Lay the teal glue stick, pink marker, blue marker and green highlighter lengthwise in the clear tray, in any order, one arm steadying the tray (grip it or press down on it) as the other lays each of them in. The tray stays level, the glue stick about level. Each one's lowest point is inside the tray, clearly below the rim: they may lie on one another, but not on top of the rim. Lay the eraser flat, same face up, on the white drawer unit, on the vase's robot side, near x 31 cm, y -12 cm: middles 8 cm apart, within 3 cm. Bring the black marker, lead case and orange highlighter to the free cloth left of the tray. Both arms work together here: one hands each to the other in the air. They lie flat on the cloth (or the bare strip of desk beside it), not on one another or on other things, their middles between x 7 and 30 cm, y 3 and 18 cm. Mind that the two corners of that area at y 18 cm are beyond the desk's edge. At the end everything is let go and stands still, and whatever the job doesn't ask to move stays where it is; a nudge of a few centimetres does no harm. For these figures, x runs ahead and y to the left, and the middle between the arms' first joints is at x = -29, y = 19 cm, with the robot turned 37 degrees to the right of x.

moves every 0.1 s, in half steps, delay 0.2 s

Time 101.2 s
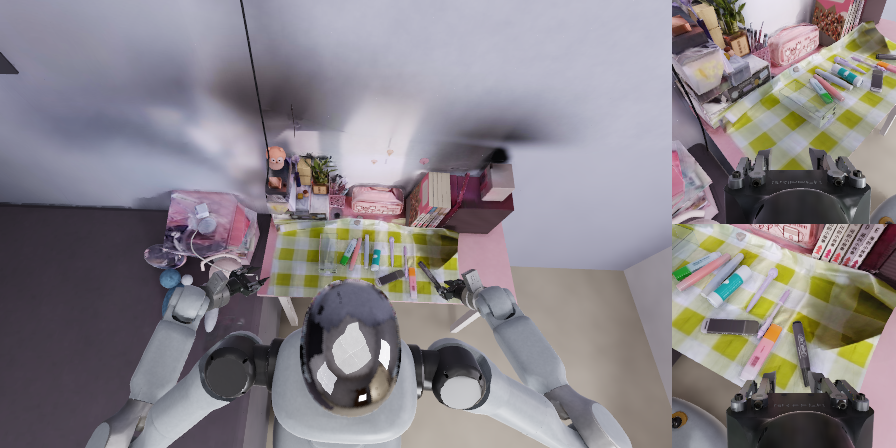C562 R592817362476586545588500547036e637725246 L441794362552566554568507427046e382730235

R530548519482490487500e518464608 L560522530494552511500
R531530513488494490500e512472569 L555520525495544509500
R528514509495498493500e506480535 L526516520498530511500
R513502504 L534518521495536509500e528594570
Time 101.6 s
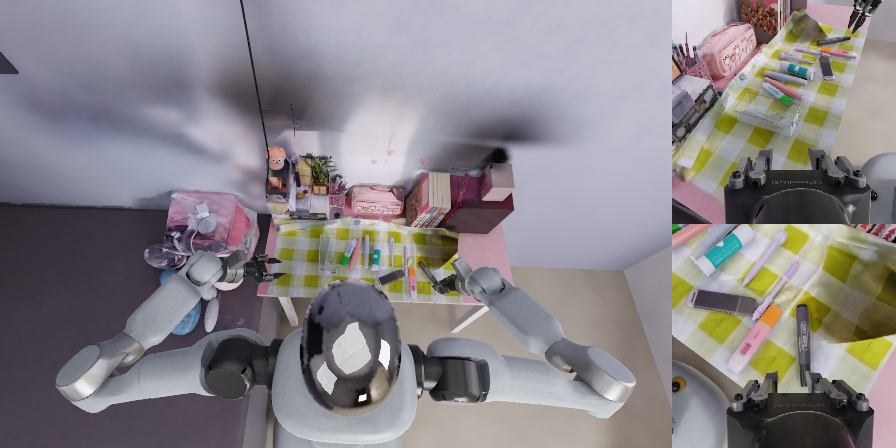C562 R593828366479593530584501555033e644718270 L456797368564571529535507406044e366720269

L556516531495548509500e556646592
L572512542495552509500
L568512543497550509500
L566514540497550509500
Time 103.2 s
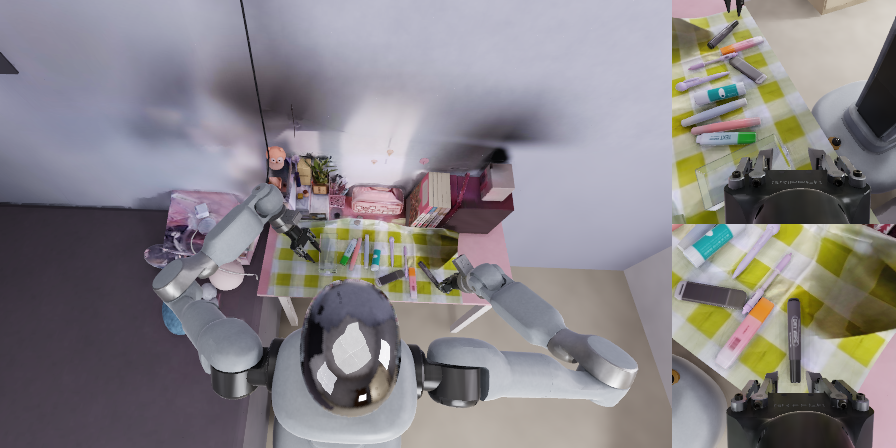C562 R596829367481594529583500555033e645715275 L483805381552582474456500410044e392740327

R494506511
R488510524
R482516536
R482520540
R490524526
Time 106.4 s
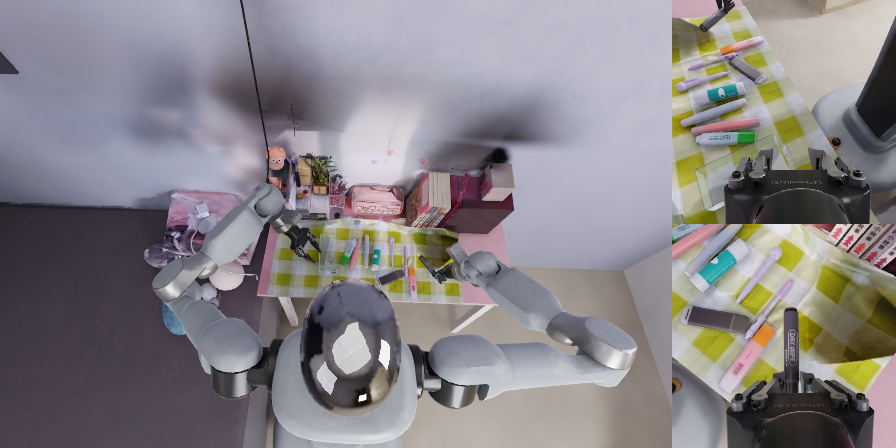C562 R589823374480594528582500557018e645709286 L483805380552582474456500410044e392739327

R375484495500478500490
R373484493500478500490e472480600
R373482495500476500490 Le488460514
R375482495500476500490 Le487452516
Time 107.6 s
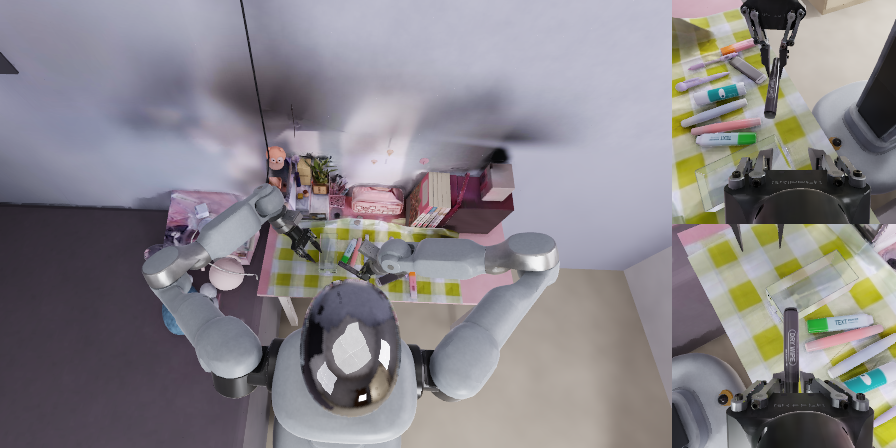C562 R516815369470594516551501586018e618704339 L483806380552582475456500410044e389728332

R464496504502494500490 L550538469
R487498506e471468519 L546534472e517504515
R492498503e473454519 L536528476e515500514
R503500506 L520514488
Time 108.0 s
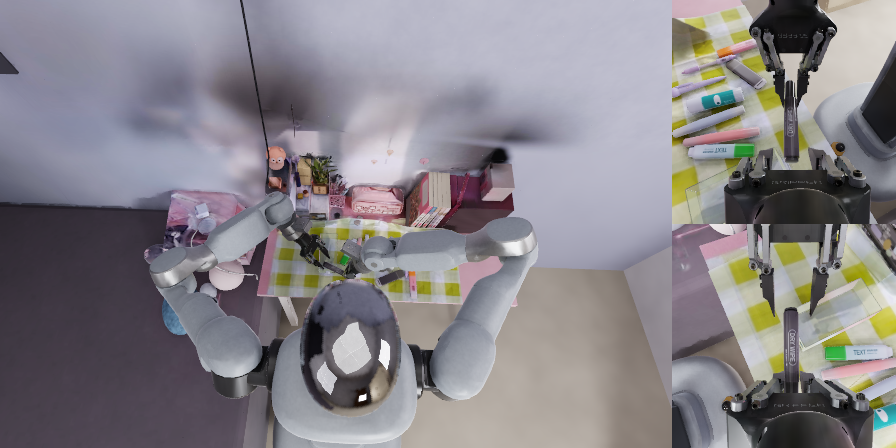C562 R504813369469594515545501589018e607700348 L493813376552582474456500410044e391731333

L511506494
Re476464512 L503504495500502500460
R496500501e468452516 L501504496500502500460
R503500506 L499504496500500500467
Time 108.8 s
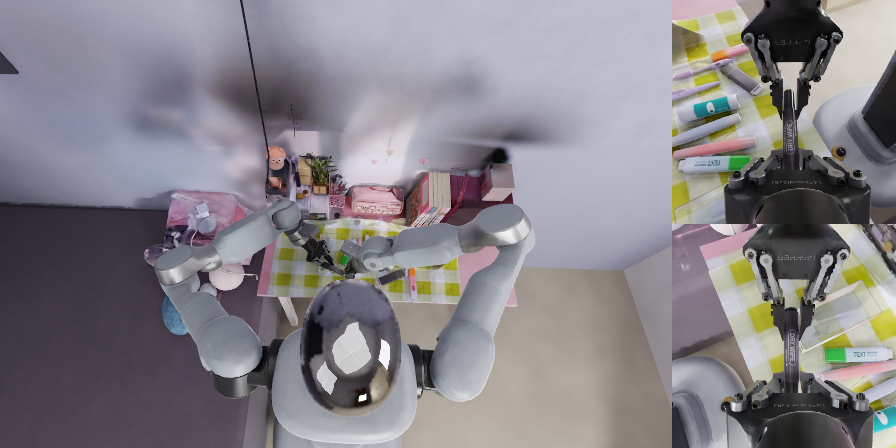C562 R505813370470594515544500590018e602691351 L496815374552582474455500411019e393731334

hold
hold
hold
hold
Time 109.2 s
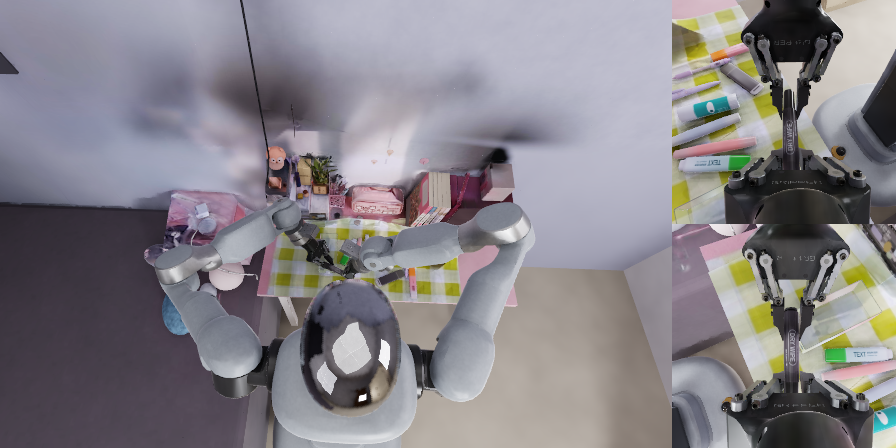C562 R505813370470594515545500590018e601690351 L496814374551582474455500411019e393731335

hold
R498498500500500500521
R498498500500500500521
R500498500500500500518e485476505
R502502498498500500506e485478505
R515498493 L489502508500498498490
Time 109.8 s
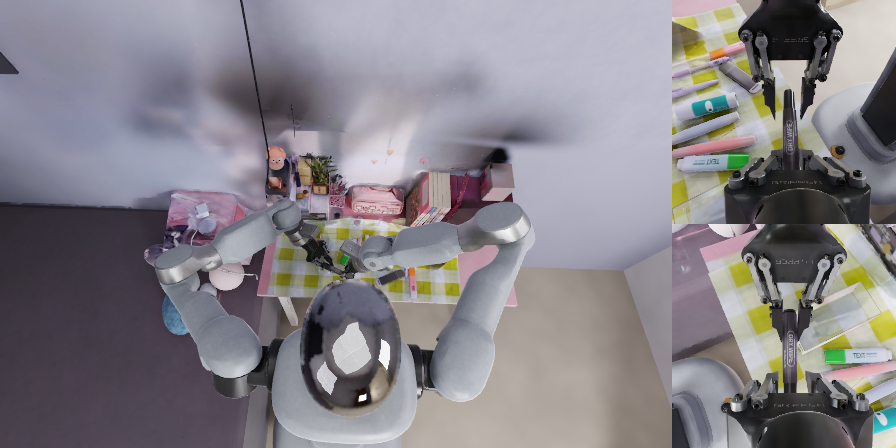C562 R504813370469594515545500589034e601689351 L496815374551582474455500411019e393731335

R523492490 L476506514
R546492482500508500500e517458483 L444520528500492500490
R565494479500516500500e528456475 L421528538500488500490
R588510479500532498500 L401536547500484500490
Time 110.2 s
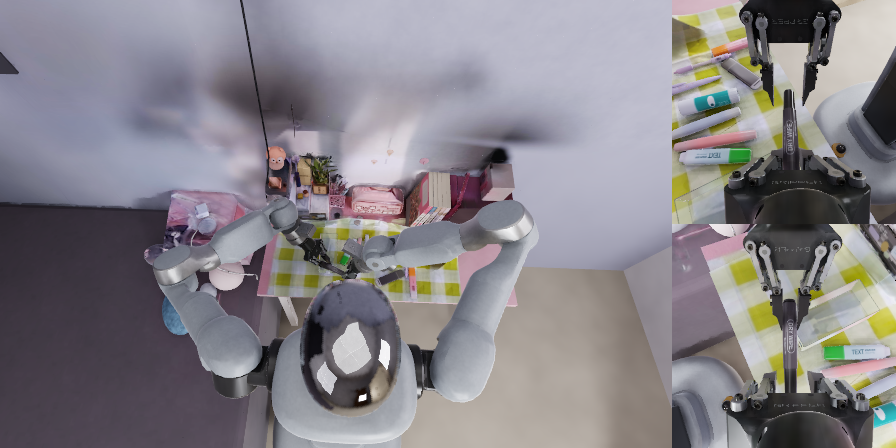C562 R507812369469594516546500589038e602686350 L492816376552582475456500410019e392731333

R596524482498546500500 L395536552500484500490
R605536476496552501500 L394538555498484500490
R610536477498556500500 L392538555498484500490
R612536477498556500500 L391538553500484502490
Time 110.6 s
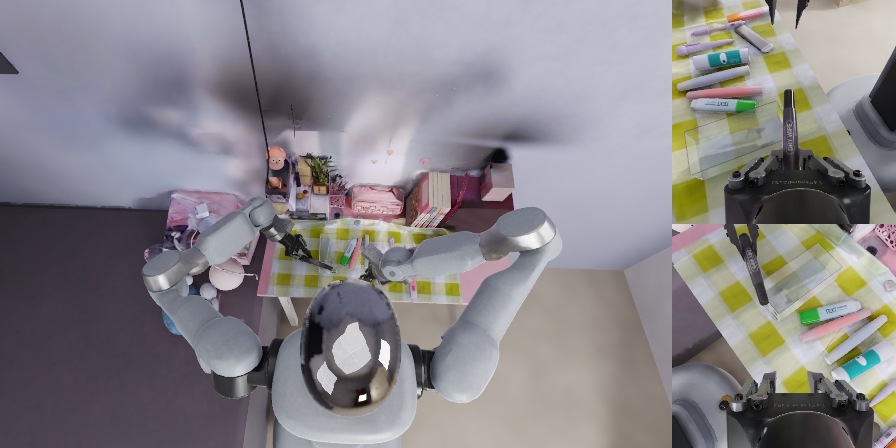C562 R527815367475594525570499571038e614686341 L471823386554582480466500406019e387730329

R611536475496556503500e575542426 L389538553500482502490
R612536479498556502500e572542421 L410532544498486500490
R610536479498558502500 L427532535498488500490
R602534481498554500500 L463530521500494500490
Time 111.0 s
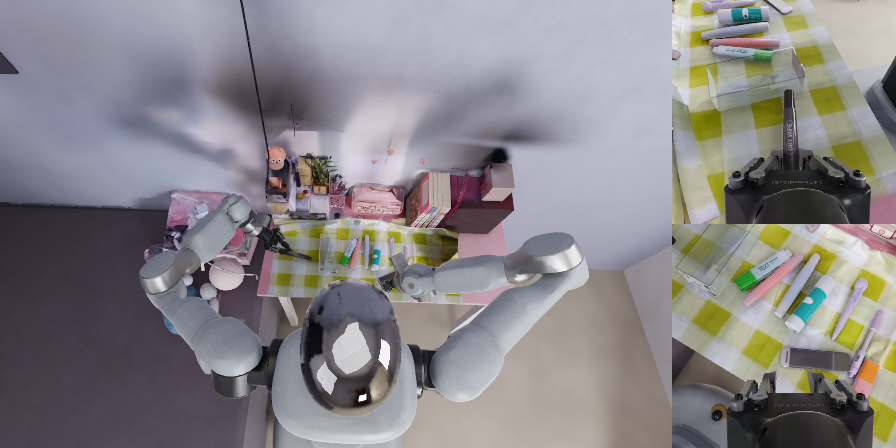C562 R548821364485594532590500543038e627692330 L452830395555582486474500403019e386730328

R600534481498552500500 L481530509
R577526487498538500500e530522448 L498530502
R555520491498526500500e520518460 L502530500
R524508500500514500500 L499522496
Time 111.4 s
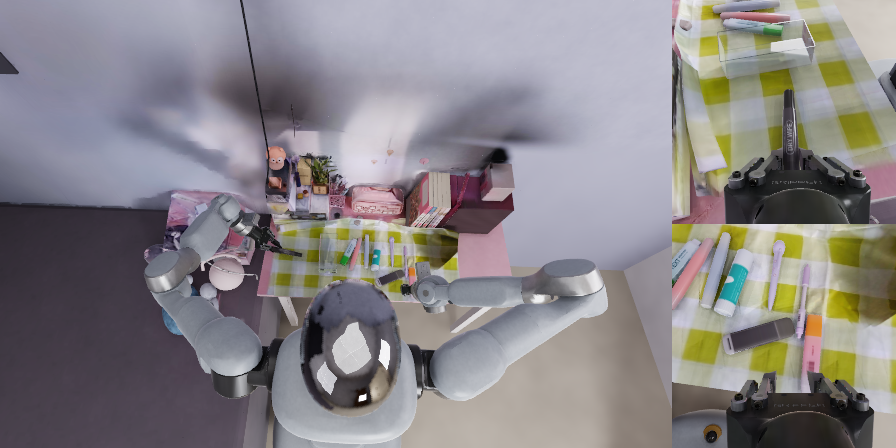C562 R570828360498594534600500505038e636697316 L445836399556582488478500402019e389732329

R509502503500506500500 L502514498
L502508500
L504504499
hold
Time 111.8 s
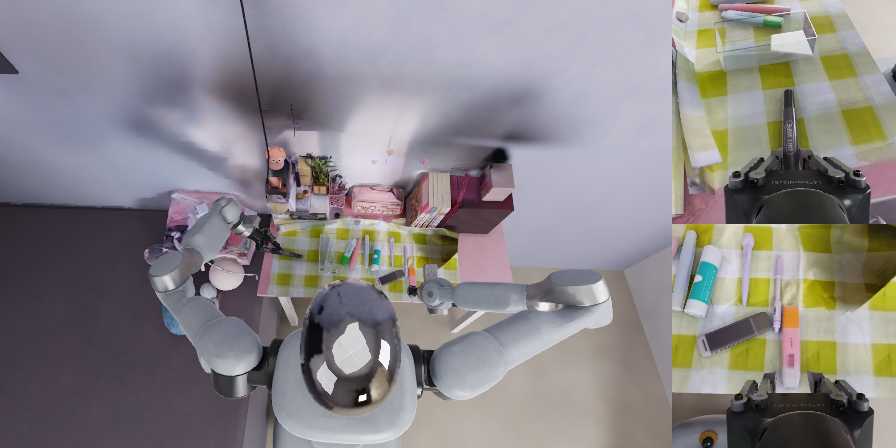C562 R573829360500594534600500500038e638699312 L445839399556582488478500402019e390734330

hold
hold
hold
hold
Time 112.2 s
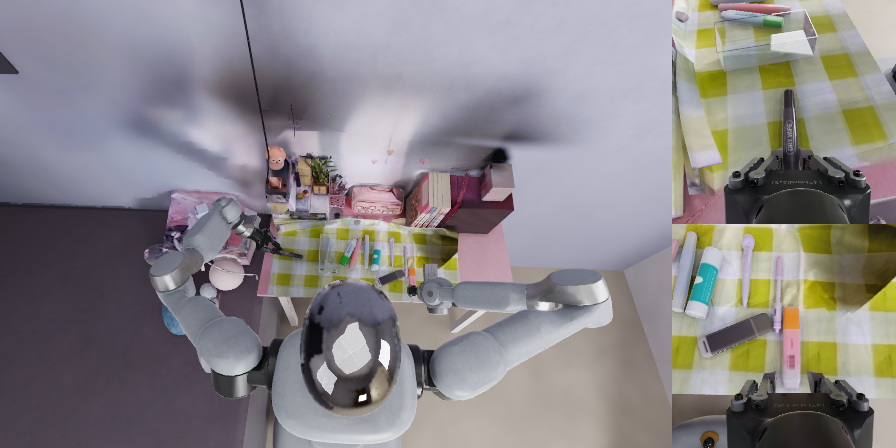C562 R573829360500594534600501500038e638699313 L445839399556582488478500402019e390734330

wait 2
R501510508 L500500498500500500514
R501520518 L500500498500500500511
R502528526 L500498500500500500510
R501532530
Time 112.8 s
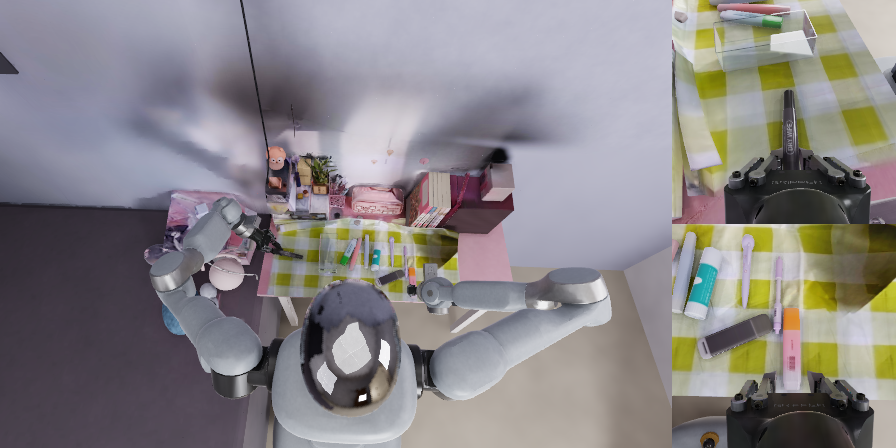C562 R573831362499594534600501499038e637700315 L445839399556582487478500402027e390734330

R501532518 L500490500
R501532506 L500482500
R500524500 L515454495500502500500
R500514500e500516498 L531430491500504498500
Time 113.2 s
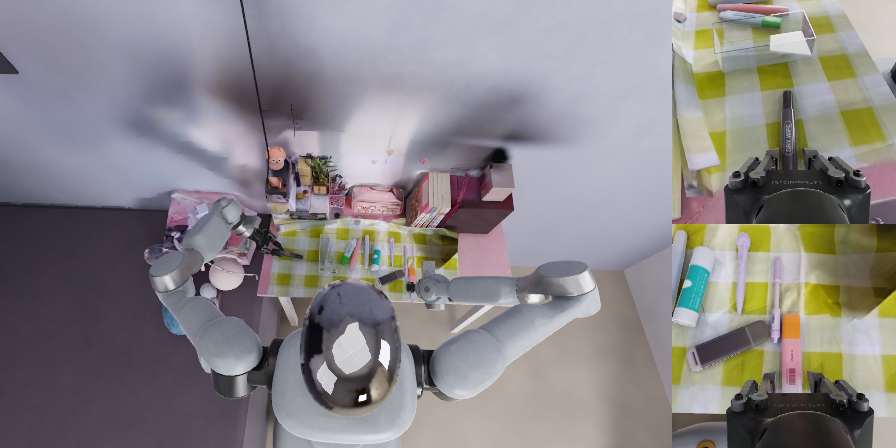C562 R573837366500594534600501499038e635702319 L445838398555582487478499402029e389733329

R498506502502500500462e501512496 L563418477502512498520
R500504498502500500462 L583420466502516498520
R500502500500500500473 L602424456502520498515
R502500498500500500476 L602428454502520498505
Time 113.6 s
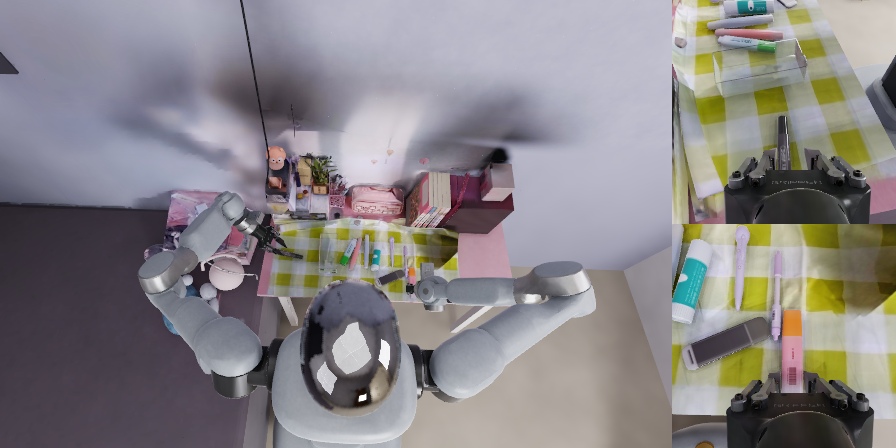C562 R573839366500594535600501500026e634704319 L452826395555582485474499403040e386729328

R502486498500500500476 L599430453502520498500
R500472498500500500476 L597430453500520498500
R498444498 L585442461500516500500e512480524
R498424498 L570454470502512500500e510478523
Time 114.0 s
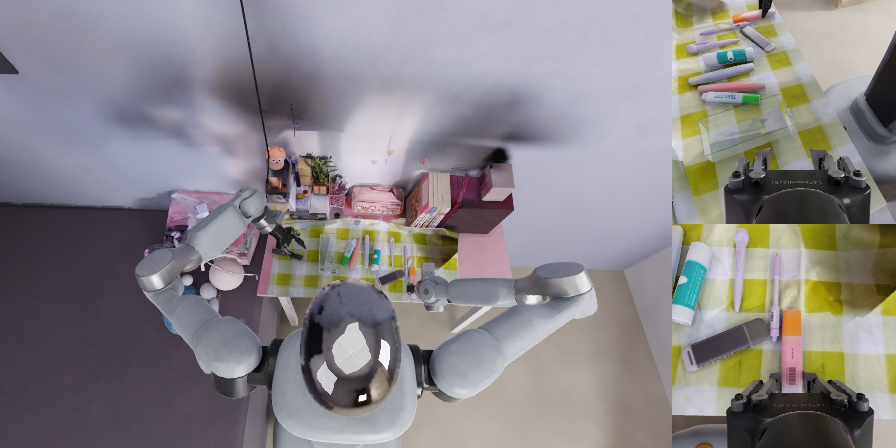C562 R573837366500594535600501499025e635703318 L471813386553582478462499407049e385726329

R496434501 L535474482502508500500
R494456501e515494467 L519486491
R496478501e509504480 L506494497
R496492501 L504496499
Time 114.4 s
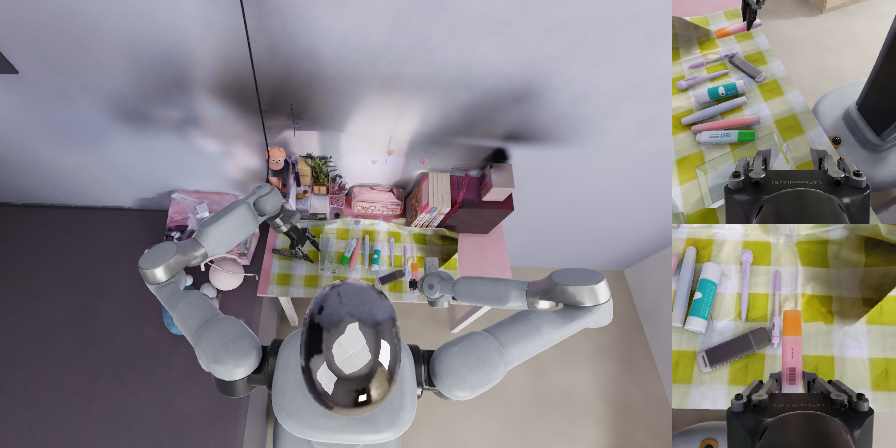C562 R573825366500594535600500499025e638698312 L482805381551582474456500410049e387723333

hold
hold
R484496501498494500490
R470494501500486500490
R434488507500470500490
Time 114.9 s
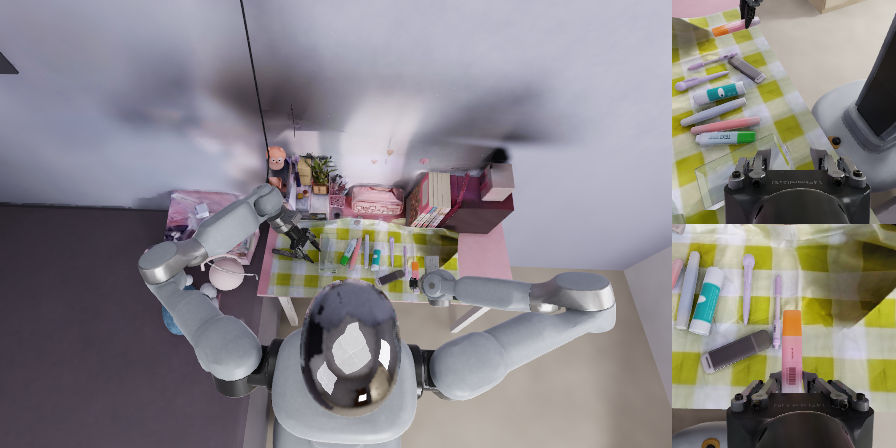C562 R572824365499594534600501501025e638698312 L482805381551582474455500410049e387723333

R408484506500458500490
R386478511502448500490 Le499482506
R378478509500444500490e460508564 Le499478508
R374476511500444502490e454508565 L496502501
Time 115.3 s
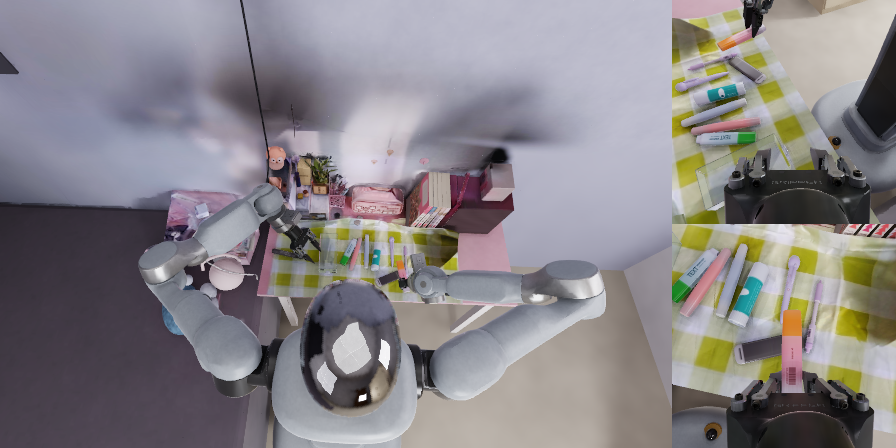C562 R559822366492594533597500523025e635698319 L483805380552582474455500410049e387723333

R378480511500446502490
R380480512502446500490
R379478517502444500490
R383478516502446500490 L510506496e504486510
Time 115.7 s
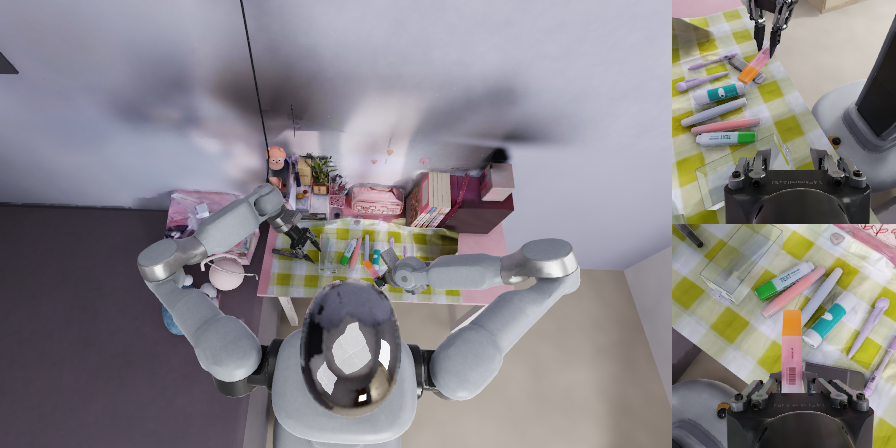C562 R531818367478594526577501563025e622697335 L482805380551582474455500411049e387720334

R389478517502450500490 L519512491e506488511
R413484513502460500490e414456557 L533524482
R438488515502472500490e423450546 L547530476
R474496513502486498490 L550536471
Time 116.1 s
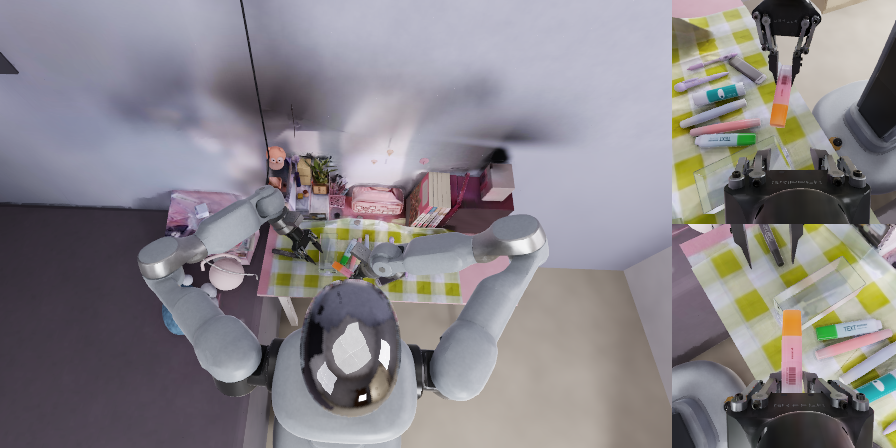C562 R508814368469594516550501586025e608694347 L486807380552582475456501410049e388720335

R493498509 L546536470
Re473464509 L535528478
Re466454512 L524518484
R503500506 L509510492498500500460
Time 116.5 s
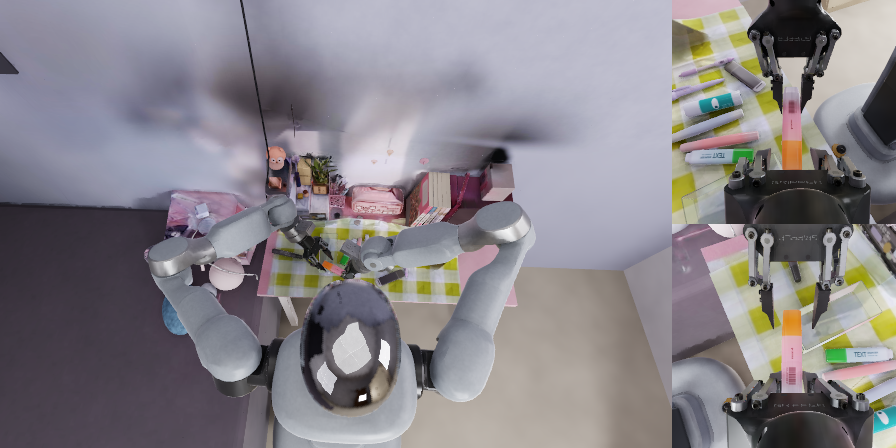C562 R504813369469594515545501589025e600688351 L494813375552582475456500410049e391723337

R502502502 L503506495498500500460
Re483478505 L500504498498500500461
Re481474505 L500504498500500500476
L502504500500500500476
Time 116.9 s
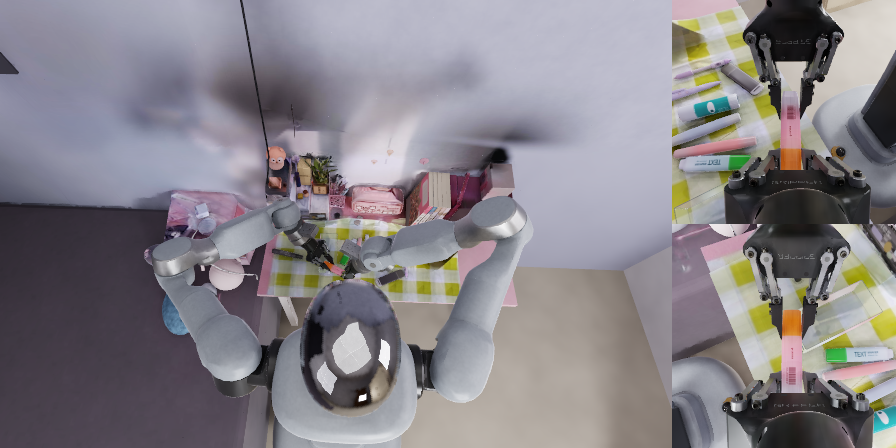C562 R505813369469594515545500589025e597684352 L496814374552582474455500411025e392724338

L500504498500500500476
hold
hold
hold
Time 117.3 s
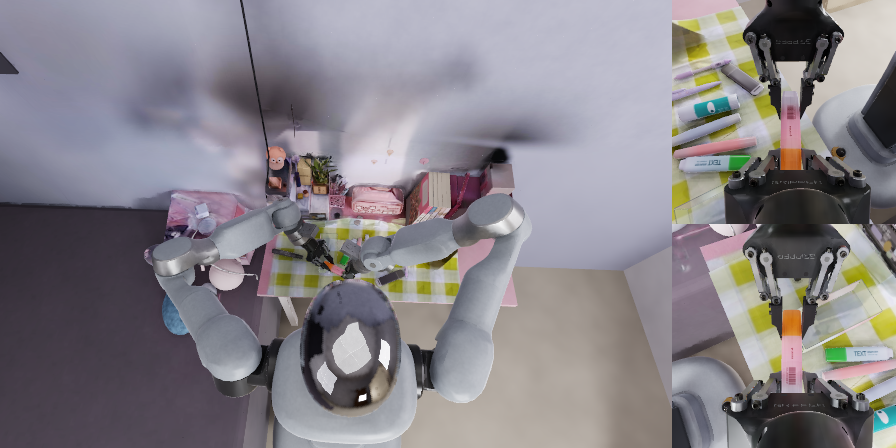C562 R505813369470594515545500589025e595682353 L496814374552582474455500411025e392724338

hold
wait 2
R498498502500500500520
R498496502500500500520
R500498502500500500518
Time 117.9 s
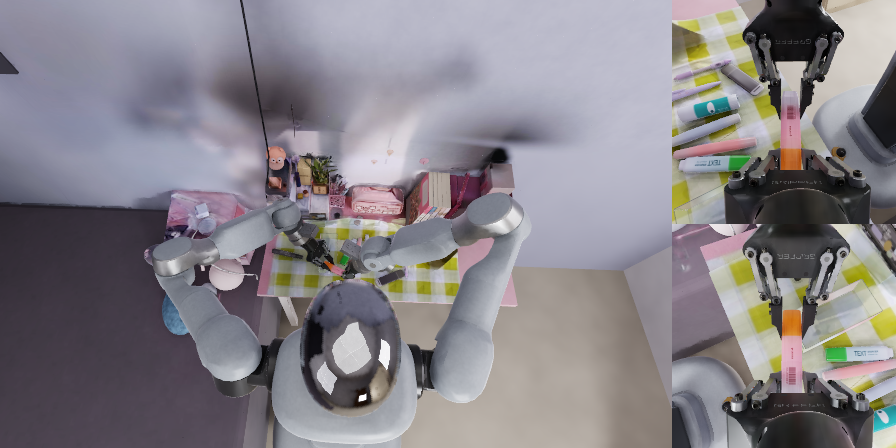C562 R505813369469594515545500589026e594681353 L496814374552582474455500411025e392724338

R504504497500500500506e492490501 L503494504
R515498491e497480496 L489498508500498500490
R526492487 L477504510500496500490
R547494488498490500500 L443520520500490500490
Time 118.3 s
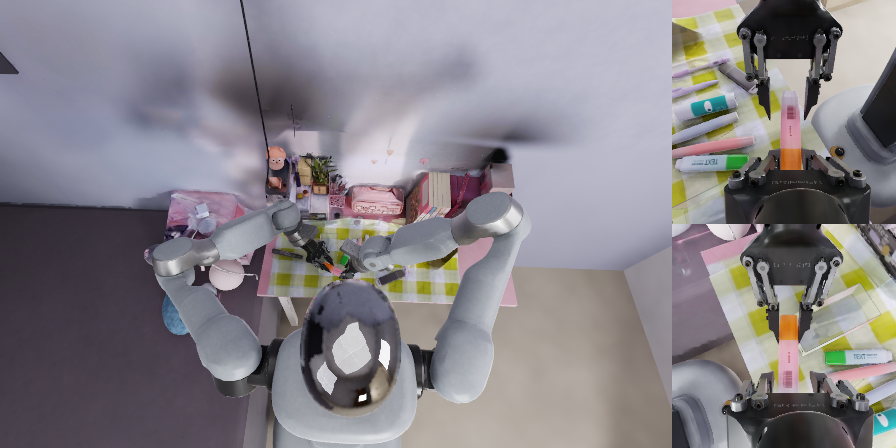C562 R505812370469594516545500589043e595680353 L495815373551582474455500411025e392724337

R565498491500482500500 L419532524500486500490
R590518507500472498505 L394542530500484502490
R598532516498458498505 L392542531500484500490
R616544535500454498500 L388546531500482500490e473512458
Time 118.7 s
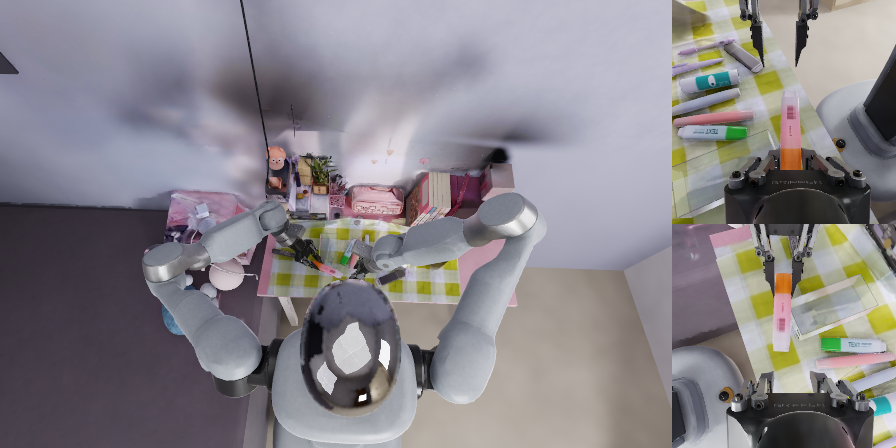C562 R516812367466593510530501595045e600676349 L480820378553582478462500407025e386724331

R620546540502452498500 L386546532498482500490e477514461
R626548537502452498500 L399540529498484500490
R624546536502450498500e523532494 L408536530500484502490
R617544533500454498500e524542496 L439534521500488500490
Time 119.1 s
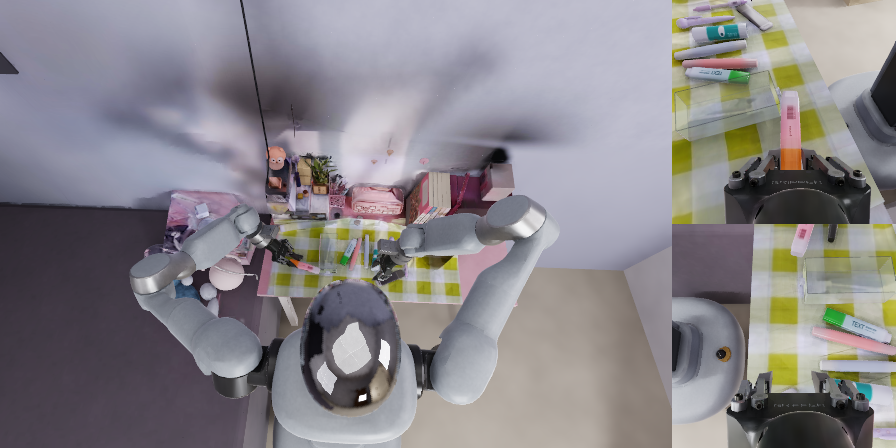C562 R537820373464593497493500600048e604676347 L458829383555582484473499404025e382725325

R603542533500460498500 L464532512500494500490
R573530526502472498500 L489530506
R547520514500484498500 L498530502
R521508505500492500500 L500526498
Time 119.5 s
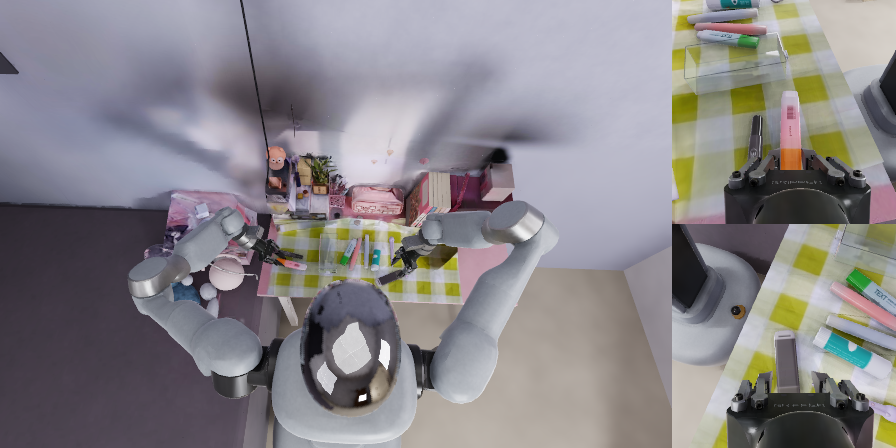C562 R555827378467594488465500594048e606681347 L450835386556582487478500402025e381726323

R511504502 L500520500
L500512502
L502506500
hold
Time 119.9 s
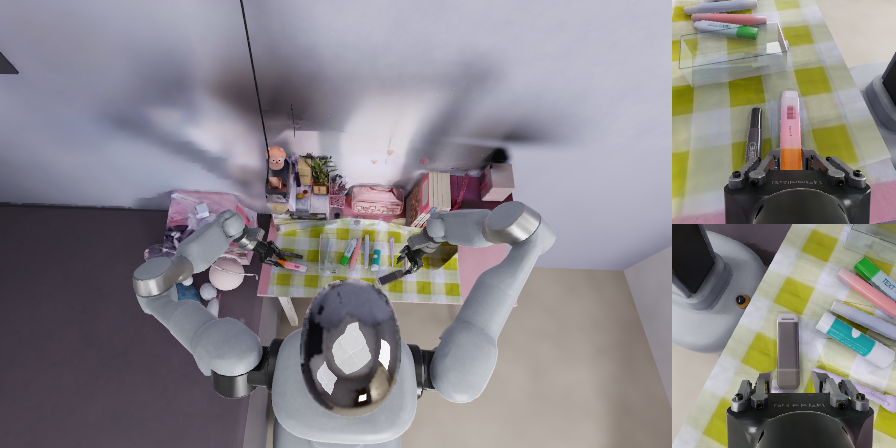C562 R559829379468594486460500592048e606683347 L449839386556582487478500402025e382728324

hold
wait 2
R493512495 L502500500500500500514
R488524492 L502498500500500500512
R483538485 L502498500500500500510
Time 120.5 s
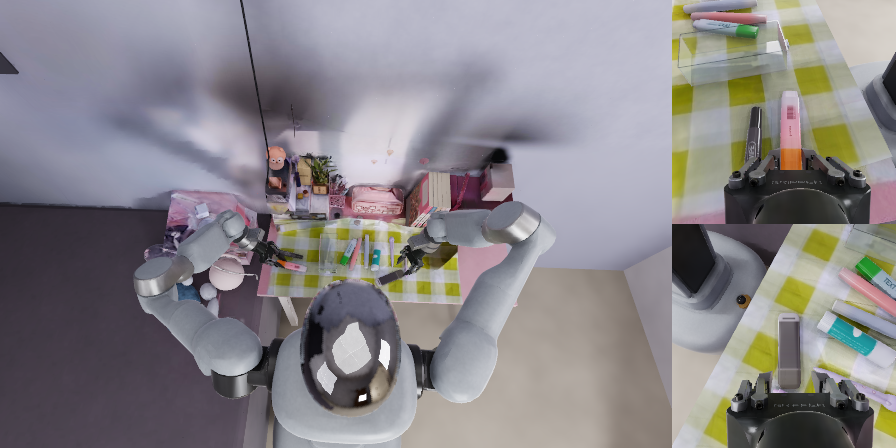C562 R559830379468594487461500592048e605684348 L449840386556582487478500402025e383728324

R480542487
R484536491 L500490500
R493528497 L500482500
R498516502 L514452500500502500500
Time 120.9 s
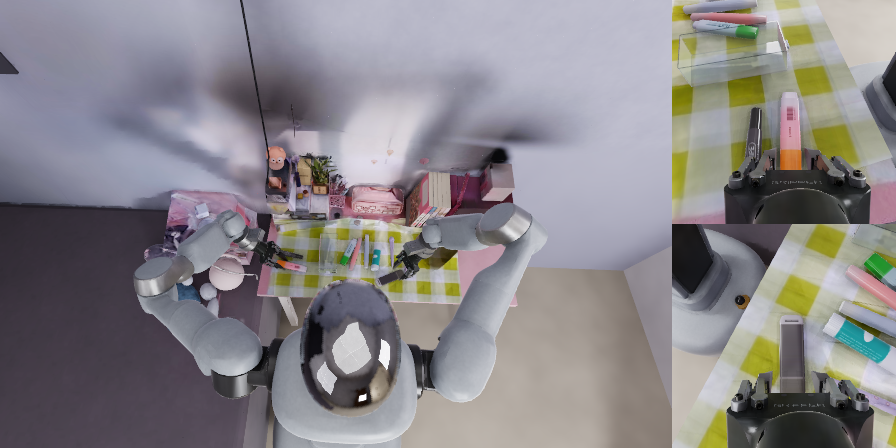C562 R556837376468594486460500592048e604688349 L450839386556582487478499402035e382727324

R496508501 L530426499500506500500
R494502501500498500460 L562410497502512498523
R496502501500498500460 L583410490502518498523
R496500501500500500463e506506497 L597414484502520498516
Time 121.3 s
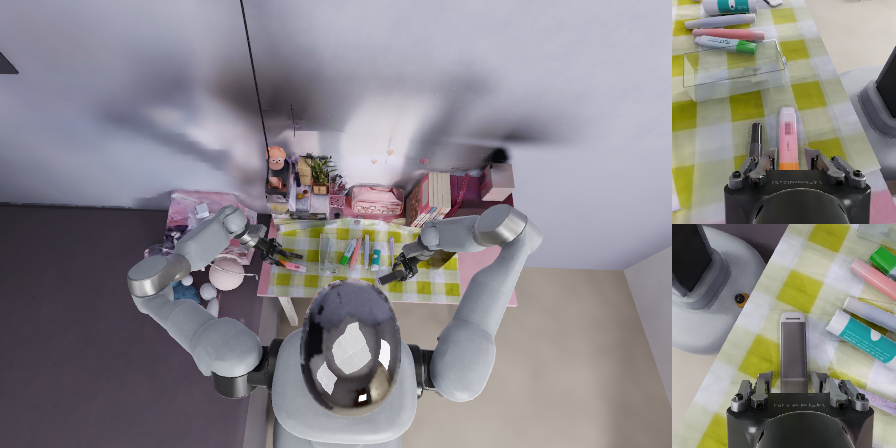C562 R556839376468594486461500592043e603690350 L453830385555582485476499403038e381725324

R498500498500500500468e508506497 L603416485502522498500e519498527
R498486498498500500468 L595424484502520498500e523500530
R497472496498500500468 L587428489502518498500
R498444502 L558448492502514500500
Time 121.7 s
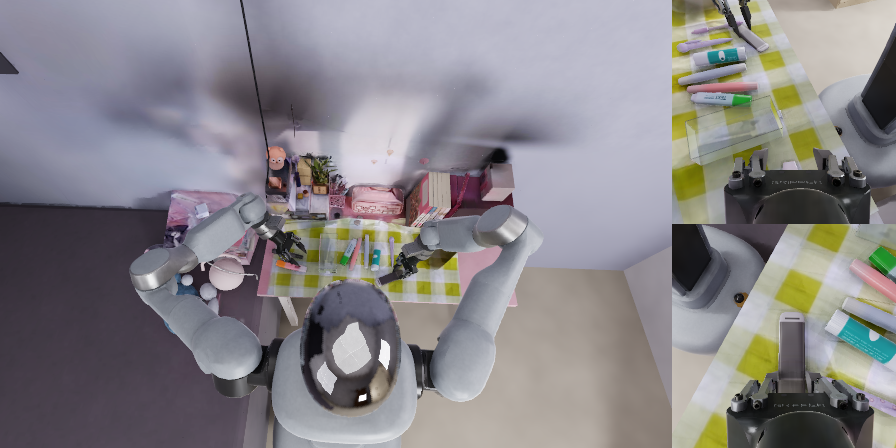C562 R556839376468594486460500592033e604690349 L471814382553582478463499407057e383722328

R500424500 L540464495502508500500
R498436500 L514486498
R498458498e525478480 L506492499
R501482494e520496486 L500496502
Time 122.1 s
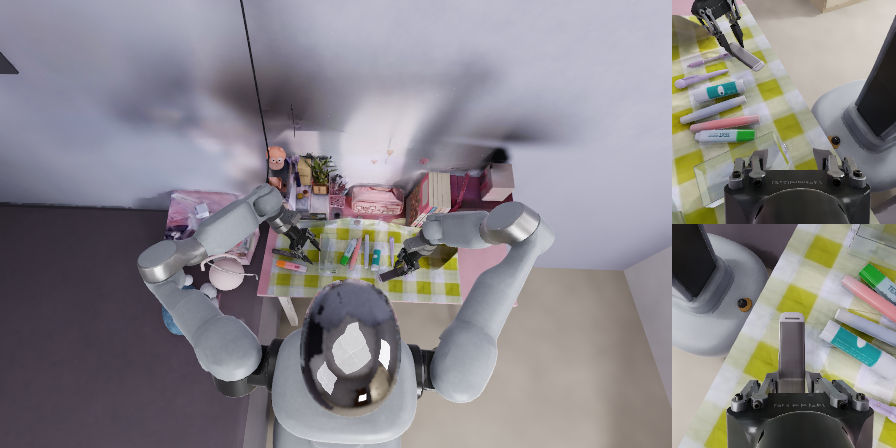C562 R556828377468594486460500592033e606683347 L482805380551582474456499410057e387722333

R496492501 Le499486504
R496496501 L500496502e499486504
hold
hold
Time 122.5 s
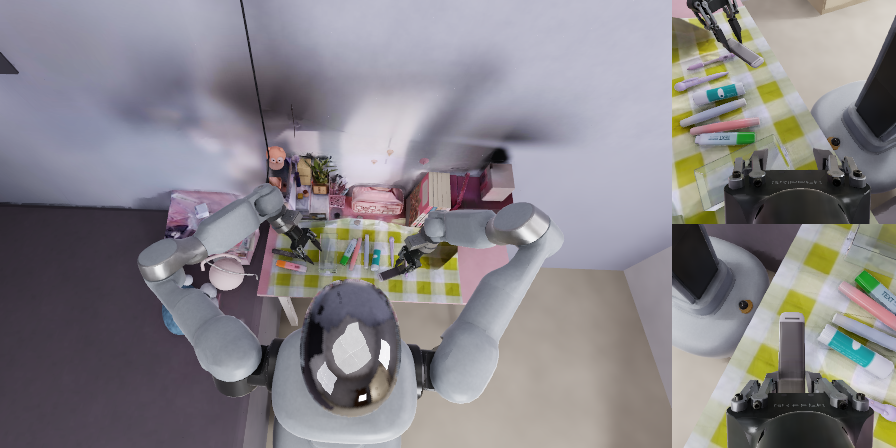C562 R556825376468594486460501592033e608681345 L483805380551582474456500410057e387721334

hold
hold
hold
hold
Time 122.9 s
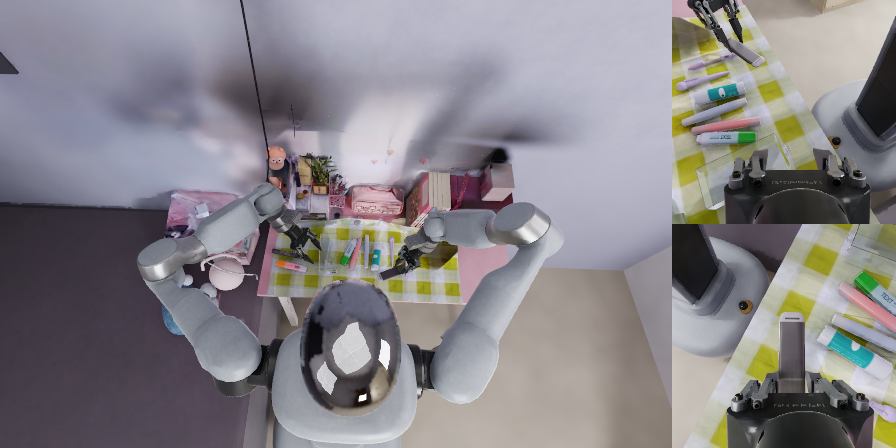C562 R556824377468594486460501592033e608680345 L482805380551582474456499410057e387720334

hold
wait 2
R487498496500506500490
R473494495500512500490
R437486490500528500490
